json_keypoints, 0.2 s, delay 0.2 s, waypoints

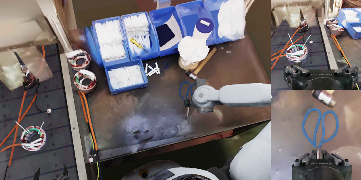R 323 -334 13, 15 -8 -98, -47 -88 -1, 14. L 304 348 167, 78 -21 -59, -27 -96 -2, 102. Camera 111 64 1253, 31 -14 -94, -42 -91 0
{"right": {"points": [304.0, -325.0, 131.4, 330.7, -319.2, 13.3, 314.6, -349.1, 13.1]}, "left": {"points": [210.1, 373.1, 237.7, 287.9, 289.6, 166.2, 320.4, 407.0, 168.4]}}

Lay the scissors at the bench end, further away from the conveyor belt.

{"right": {"points": [292.9, -354.0, 186.8, 316.9, -354.8, 68.9, 307.6, -372.5, 68.8]}}
